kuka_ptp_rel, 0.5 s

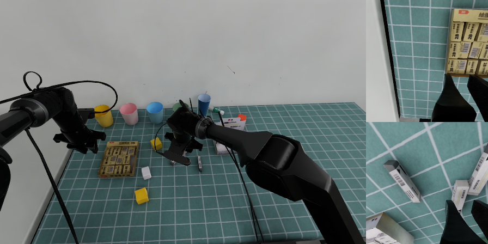R joints 45 139 -115 -11 66 -107, 384 28 35, 18 -8 -98, 41 91 0, 30. L joints 8 100 -74 1 66 5, 336 352 122, 1 1 -100, 4 -100 -1, 28. Camera 25 49 603, 66 -3 -75, -3 -100 1

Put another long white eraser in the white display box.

R: PTP_REL {A1 -0.37, A2 1.89, A3 -0.76, A4 0.01, A5 -0.57, A6 0.00}
R: GRIP(30.5)
L: GRIP(27.5)
